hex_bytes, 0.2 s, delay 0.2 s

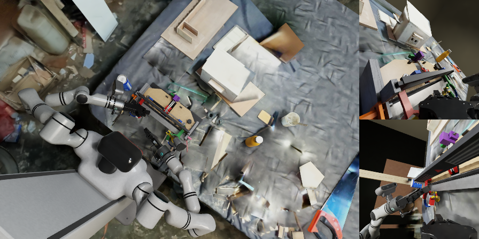R -169 1214 158, -61 30 73, 34 94 -10, 0. L -159 1198 247, 86 48 -15, 22 -62 -75, 0. Camera 1321, 0 98 17, 100 0 0

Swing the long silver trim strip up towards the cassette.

8C28B785967C8CF7F9FFF800800800800800800FFF
